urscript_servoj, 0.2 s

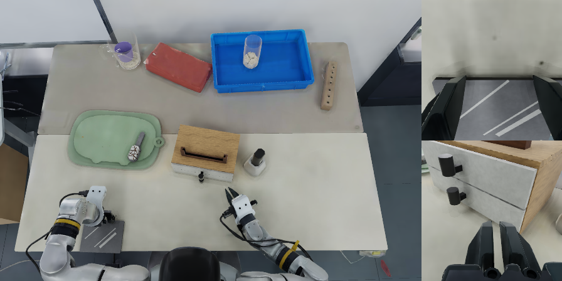R joints -8 -62 50 -24 43 -10 -20, 275 -90 52, 84 48 -26, 50 -87 0, 6. L joints -34 88 -44 6 -101 72 9, 190 311 13, 1 1 -100, -2 -100 -1, 59. Camera 56 -44 1085, 35 1 -94, 1 -100 -1
servoj([-0.1346, -1.0882, 0.8679, -0.4158, 0.7470, -0.1747, -0.3571]) # right
rq_move(237) # right
servoj([-0.5999, 1.5297, -0.7671, 0.1024, -1.7658, 1.2529, 0.1518]) # left
rq_move(71) # left

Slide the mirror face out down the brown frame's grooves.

servoj([-0.1346, -1.0882, 0.8683, -0.4158, 0.7470, -0.1736, -0.3571]) # right
rq_move(239) # right
servoj([-0.5592, 1.5623, -0.7670, 0.0636, -1.8008, 1.2249, 0.1618]) # left
rq_move(69) # left
